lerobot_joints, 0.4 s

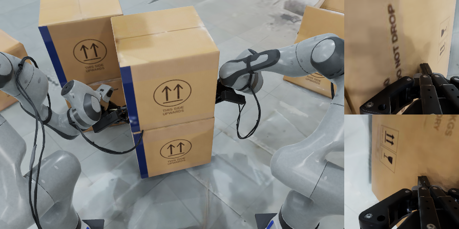R joints -37 48 52 -118 -5 154 -8, 588 -132 242, 1 56 -83, -28 80 54, 0. L joints 55 38 -60 -146 -7 182 4, 512 214 244, 26 -50 -82, -9 84 -54, 0. Camera -450 0 1253, 70 1 -71, -2 -100 -4
{"right_j1.pos": -37.3, "right_j2.pos": 48.0, "right_j3.pos": 52.2, "right_j4.pos": -117.6, "right_j5.pos": -4.9, "right_j6.pos": 154.4, "right_j7.pos": -8.2, "right_grip.pos": 0, "left_j1.pos": 55.2, "left_j2.pos": 37.7, "left_j3.pos": -60.4, "left_j4.pos": -146.3, "left_j5.pos": -7.2, "left_j6.pos": 181.9, "left_j7.pos": 3.7, "left_grip.pos": 0}

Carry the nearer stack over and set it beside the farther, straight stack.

{"right_j1.pos": -29.3, "right_j2.pos": 48.2, "right_j3.pos": 53.1, "right_j4.pos": -115.9, "right_j5.pos": -3.7, "right_j6.pos": 157.3, "right_j7.pos": -2.8, "right_grip.pos": 0, "left_j1.pos": 64.8, "left_j2.pos": 38.4, "left_j3.pos": -66.2, "left_j4.pos": -147.9, "left_j5.pos": -5.8, "left_j6.pos": 178.7, "left_j7.pos": 5.9, "left_grip.pos": 0}
